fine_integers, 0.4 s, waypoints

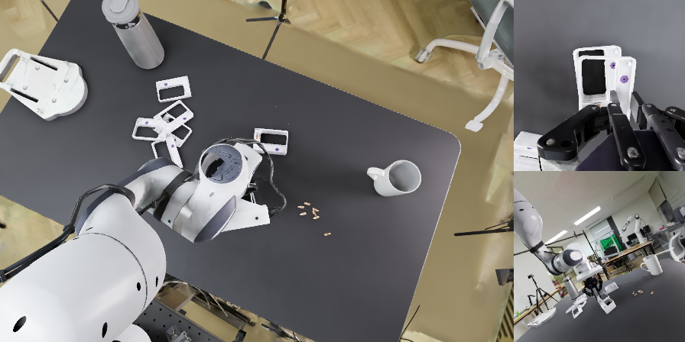R 473 -49 76, -2 2 -100, -61 79 3, 21. Camera 400 -163 964, 18 9 -98, 47 -88 0
47326,-4861,7632,10076,-29566,-382,2072

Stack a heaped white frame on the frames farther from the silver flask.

47081,-5674,7432,11415,-29248,-71,0
